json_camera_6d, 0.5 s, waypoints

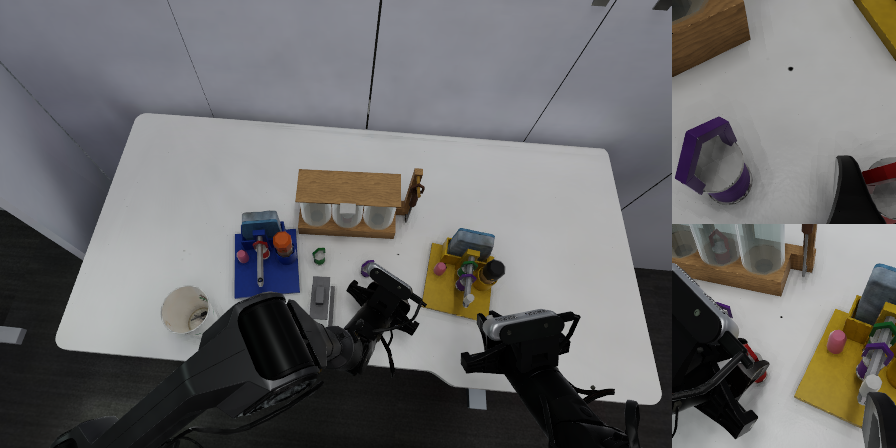R 230 142 622, -15 -42 90, 98 -17 9, 12. L 118 133 833, 45 -29 85, 82 52 -25, 30. Camera 858, 0 -42 -91
{"right": {"position": [0.230, 0.142, 0.622], "rotation": [-0.111, -0.893, -0.436, 0.982, -0.166, 0.091], "gripper": 0.012}, "left": {"position": [0.118, 0.133, 0.833], "rotation": [0.369, -0.803, -0.469, 0.815, 0.522, -0.252], "gripper": 0.030}}

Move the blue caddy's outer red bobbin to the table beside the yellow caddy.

{"right": {"position": [0.302, 0.135, 0.632], "rotation": [0.061, -0.907, -0.417, 0.996, 0.079, -0.027], "gripper": 0.005}, "left": {"position": [0.114, 0.134, 0.821], "rotation": [0.369, -0.802, -0.471, 0.815, 0.522, -0.251], "gripper": 0.050}}
